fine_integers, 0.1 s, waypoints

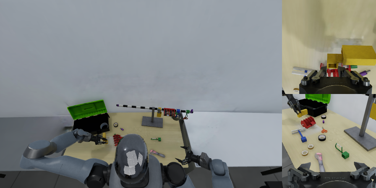R 184 -321 202, 47 67 -57, 82 -58 0, 103. L 327 322 83, 10 -63 -77, 99 16 0, 27. Camera -111 -51 1242, 68 2 -74, 0 -100 -3
18401,-32149,20197,-21852,-11353,-11423,10320,32677,32175,8297,16491,19462,-5940,2714

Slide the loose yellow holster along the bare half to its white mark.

18455,-32137,20225,-21876,-11279,-11461,10320,35429,31534,12990,14757,20403,-7874,0
